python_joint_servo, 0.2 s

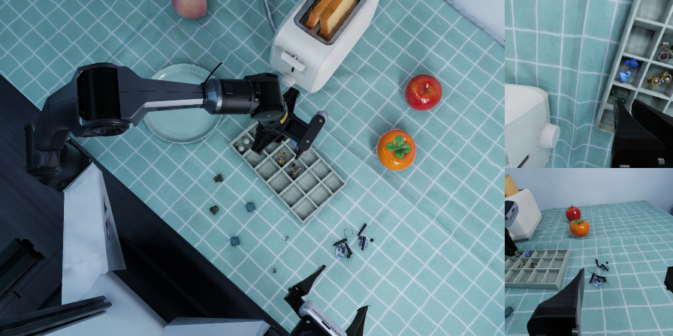R joints 3 1 1 -8 23 11, 172 -299 124, 92 0 -38, -4 -100 -7, 98. L joints -40 122 -94 -1 56 40, 349 -9 47, 15 -12 -98, -98 -14 -13, 15. Camera 113 -146 1030, 14 13 -98, 66 -75 -1
right.servo_j([0.053, 0.019, 0.025, -0.144, 0.410, 0.199])
right.gripper.move(0.098)
left.servo_j([-0.701, 2.133, -1.649, -0.023, 0.984, 0.698])
left.gripper.move(0.015)

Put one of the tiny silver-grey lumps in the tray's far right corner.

right.servo_j([0.123, 0.197, -0.062, -0.136, 0.460, 0.187])
right.gripper.move(0.085)
left.servo_j([-0.690, 2.065, -1.661, -0.021, 1.067, 0.662])
